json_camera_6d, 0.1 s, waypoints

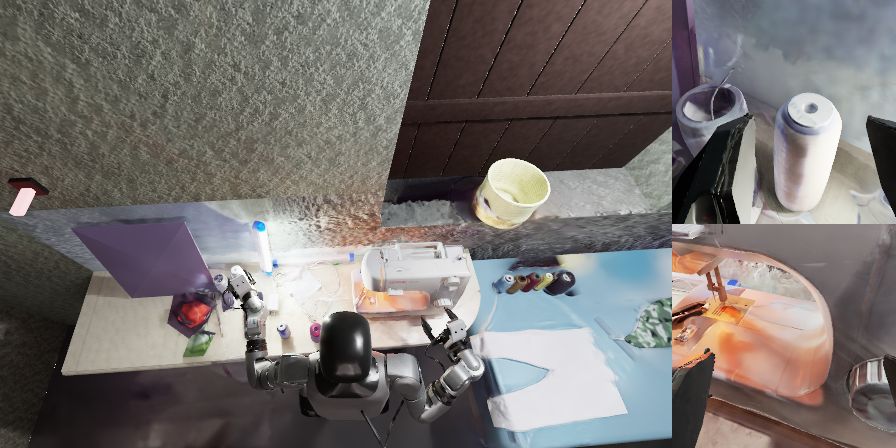R 309 286 1009, -38 -64 67, 92 -31 23, 80. L -350 185 1143, -57 -55 60, 81 -51 30, 52. Camera 1217, 1 -50 -86
{"right": {"position": [0.309, 0.286, 1.009], "rotation": [-0.057, -0.708, -0.704, 0.924, -0.305, 0.232], "gripper": 0.080}, "left": {"position": [-0.350, 0.185, 1.143], "rotation": [-0.144, -0.658, -0.739, 0.807, -0.510, 0.297], "gripper": 0.052}}

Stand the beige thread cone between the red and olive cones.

{"right": {"position": [0.309, 0.285, 1.009], "rotation": [-0.057, -0.707, -0.705, 0.923, -0.306, 0.232], "gripper": 0.080}, "left": {"position": [-0.346, 0.186, 1.146], "rotation": [-0.144, -0.662, -0.735, 0.815, -0.501, 0.291], "gripper": 0.052}}
